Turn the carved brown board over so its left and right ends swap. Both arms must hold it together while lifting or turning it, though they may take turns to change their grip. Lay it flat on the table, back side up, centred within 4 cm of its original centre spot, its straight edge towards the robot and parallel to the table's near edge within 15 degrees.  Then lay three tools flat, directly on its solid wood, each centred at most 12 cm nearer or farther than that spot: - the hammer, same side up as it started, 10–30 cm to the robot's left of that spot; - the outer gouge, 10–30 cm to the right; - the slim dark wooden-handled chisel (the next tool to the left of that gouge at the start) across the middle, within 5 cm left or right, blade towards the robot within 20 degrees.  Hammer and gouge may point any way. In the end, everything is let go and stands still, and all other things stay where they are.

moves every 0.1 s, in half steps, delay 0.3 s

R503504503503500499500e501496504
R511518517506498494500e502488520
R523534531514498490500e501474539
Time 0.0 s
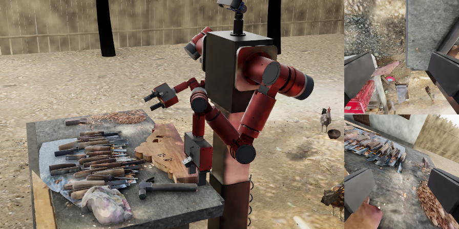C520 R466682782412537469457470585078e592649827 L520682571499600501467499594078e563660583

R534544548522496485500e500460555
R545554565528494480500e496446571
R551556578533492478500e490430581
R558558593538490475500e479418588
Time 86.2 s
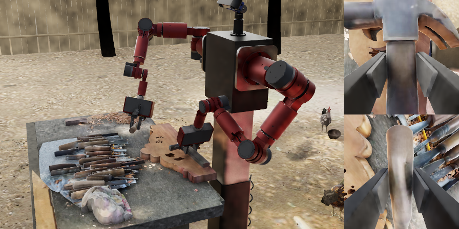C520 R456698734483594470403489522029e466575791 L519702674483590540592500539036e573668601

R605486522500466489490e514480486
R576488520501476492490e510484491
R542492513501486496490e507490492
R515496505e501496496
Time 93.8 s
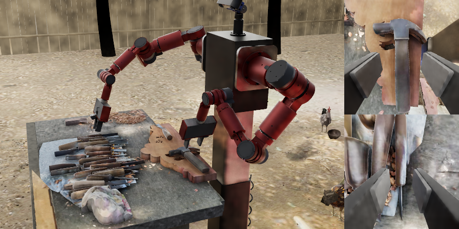C520 R398708753472595488461500592032e460603798 L522691667482590540592500539056e572667599

R499526502
R502530501
R502518501
R503510499
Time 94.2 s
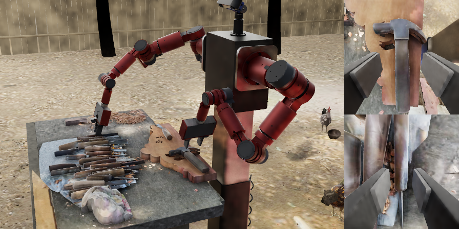C520 R398714752472595488461500592032e460606796 L522691667482590540592500539056e572667599

R501508498
R500506500500502500468
R500502500500502500468
R500500500500500500479
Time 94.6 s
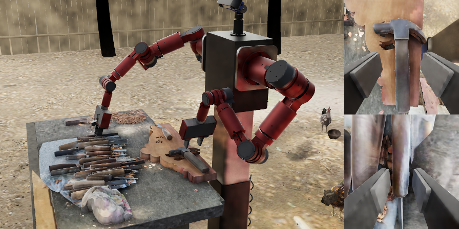C520 R399717752472595488461500592032e461609795 L522691667482590540592500539056e572667599

R500500500500500500479
R502500501500500500479
R503488499500502500490
R505478498500504500490
R503472499500506500490
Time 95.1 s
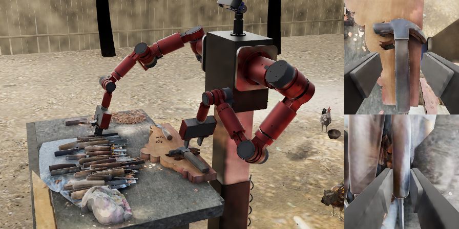C520 R399717752472595488462500592022e461609795 L522691667482590540592500539056e572667599

R503470499
R503472499499504502490
R505474498499512502490
R510474497500516500490
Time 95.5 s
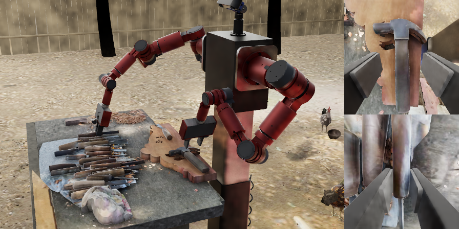C520 R400713752472595489465500594022e460605795 L522691667482590540592500539056e572667599

R510474495500516500490
R506480496502512501490
R508480496502516501490
R513478494499524502490
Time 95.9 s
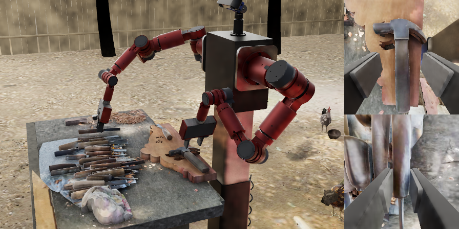C520 R402708752471595492474501597022e460599794 L522691667482590540592500539056e572667599

R508482494499514502490
R508484494500516500490
R512482496500528500490
R513480492500528500490
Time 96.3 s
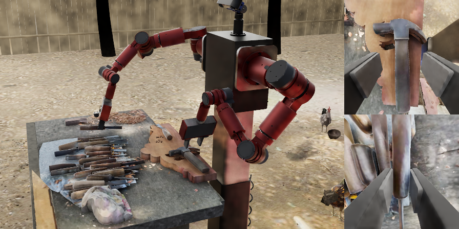C520 R404704751470595496488500599022e461593791 L522691667482590540592500539056e572667599

R513480492500528500490
R506490496500516500490
R501496498
Re503494492
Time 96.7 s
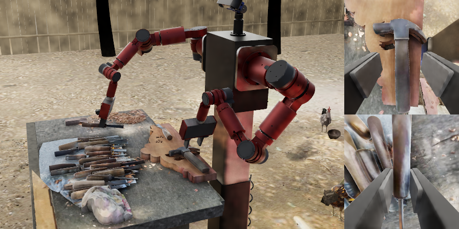C520 R407700750470595502509500600021e462589787 L522691667482590540592500539056e572667599

hold
hold
hold
hold
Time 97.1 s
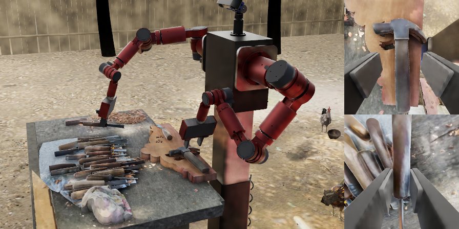C520 R407700749471595504513500599021e463588785 L522691667482590540592500539056e572667599

hold
hold
hold
R507500487499498502490e503498492
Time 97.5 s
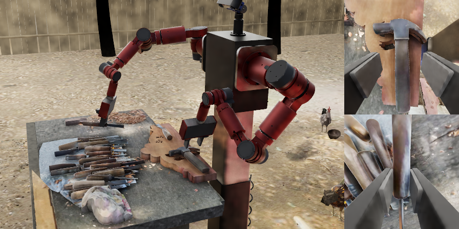C520 R407699750470595504513500599021e463588785 L522691667482590540592500539056e572667599

R527500459499494502490e506494477
R555500424498488499490e513488458
R582498395498482499490e521484440
R608498381497478501490e531478426
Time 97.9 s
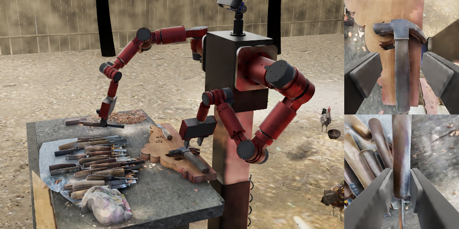C520 R409699747470595503512501599021e464587783 L522691667482590540592500539056e572667599

R631498377497474501490e540474417
R649498385499472502490e550472414
R661498400499472502490e559472413
R663500422500472500490e567472418
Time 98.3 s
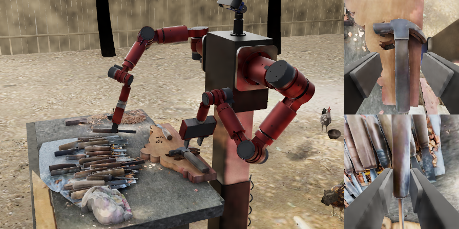C520 R429699725469595497498502600021e469583770 L522691667482590540592500539056e572667599

R657504447502472501490e572474424
R644506471502474501490e573478432
R627508488504476499490e569480444
R601508502504480499490e560486456
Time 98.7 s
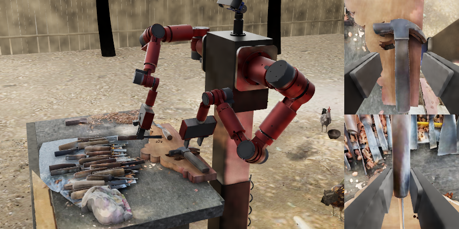C520 R463700706470595491479503598021e482578752 L522691667482590540592500539056e572667599

R572506506502486501490e545490469
R540502508502492501490e528496482
R514502503e511498493
hold
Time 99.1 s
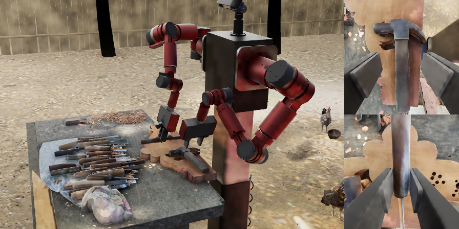C520 R488701704472595488464501593021e495574741 L522691667482590540592500539056e572667599

hold
hold
hold
R500512500
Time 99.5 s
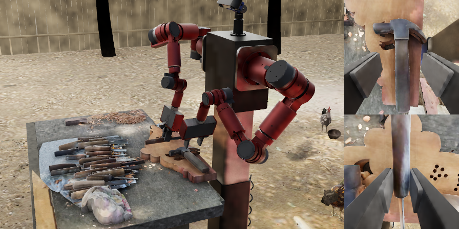C520 R491702704472595488461500592021e498574739 L522691667482590540592500539056e572667599

R500524500
R502528501
R502528501
R502520501
R502512501e486518504
R500508500e483516505
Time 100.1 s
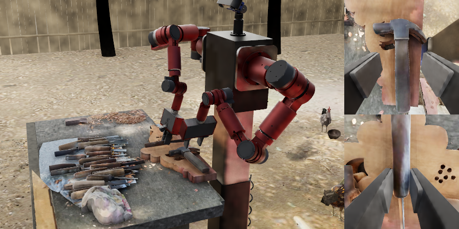C520 R491706704472595488461500592021e498577738 L522691667482590540592500539056e572667599

R503506499500502500519
R500502500500500500519
R500500500500500500511
hold
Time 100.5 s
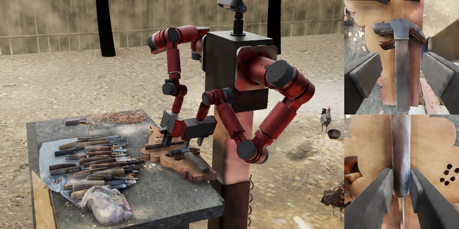C520 R491709704472595488461500592025e496580738 L522691667482590540592500539056e572667599

hold
hold
R500488500
R500476500
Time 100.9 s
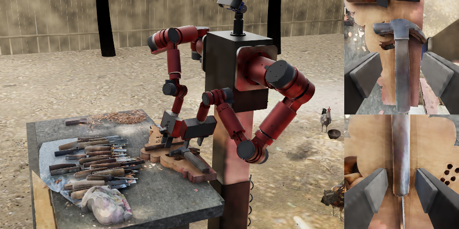C520 R491709704472595488461500592040e497580738 L522691667482590540592500539056e572667599

R498472499
R498472499e486482516
R498472499e483484517
R500484500
R500484500
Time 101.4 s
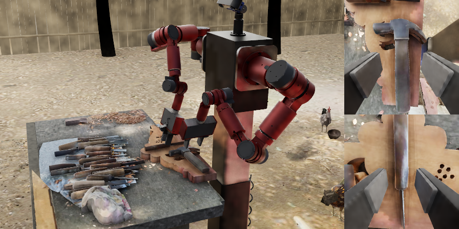C520 R491704704472595488461500592040e496577739 L522691667482590540592500539056e572667599

R500476500
R498472499
R498472499
R500472500
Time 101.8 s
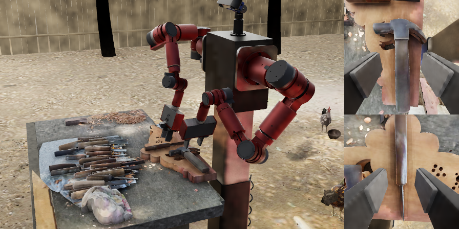C520 R491700704472595488462500592040e494574742 L522691667482590540592500539056e572667599

R500484500
R498496499
hold
hold
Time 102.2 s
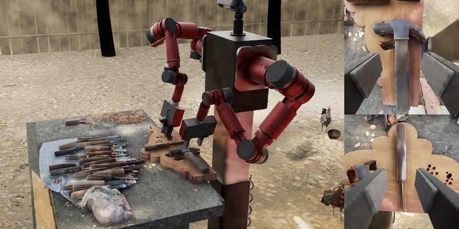C520 R491694704472595488462500592040e494570744 L522691667482590540592500539056e572667599

hold
hold
hold
hold
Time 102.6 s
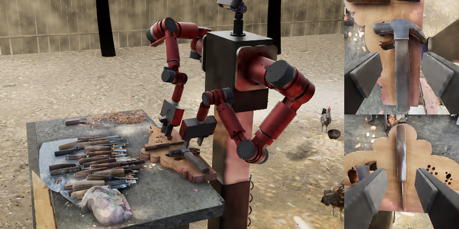C520 R491694704472595488462500592040e494570744 L522691667482590540592500539056e572667599

hold
hold
hold
hold
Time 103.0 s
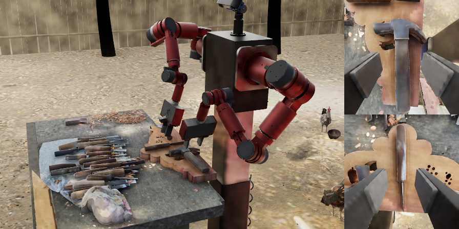C520 R491694704472595488462500592040e494570744 L522691667482590540592500539056e572667599

hold
hold
hold
hold
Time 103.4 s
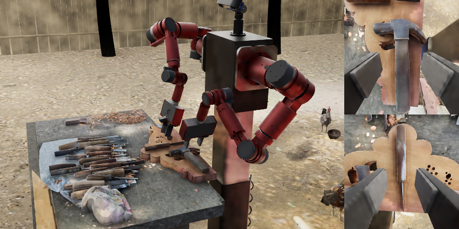C520 R491694704472595488462500592040e494570744 L522691667482590540592500539056e572667599

done
